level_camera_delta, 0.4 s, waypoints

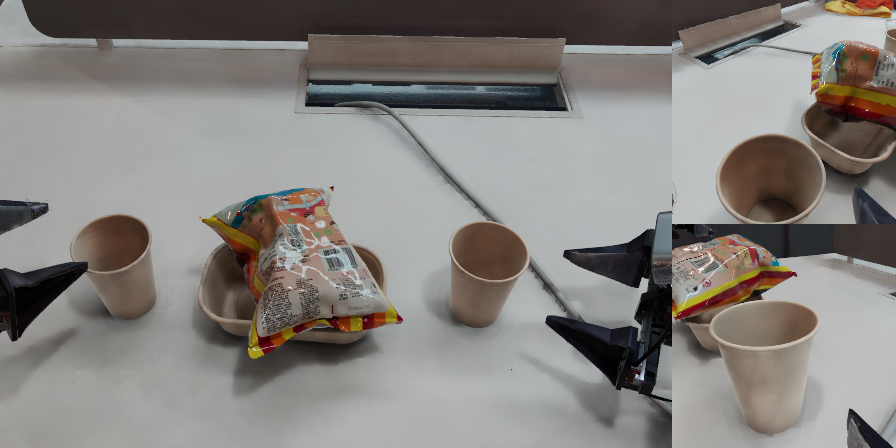R 222 525 402, -91 9 40, 40 2 91, 87. L -258 472 417, 77 26 59, 61 -2 -79, 87. Camera 599, 0 73 68, 100 0 0

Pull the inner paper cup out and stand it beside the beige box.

R500500500500500500501 L490491489500501500501
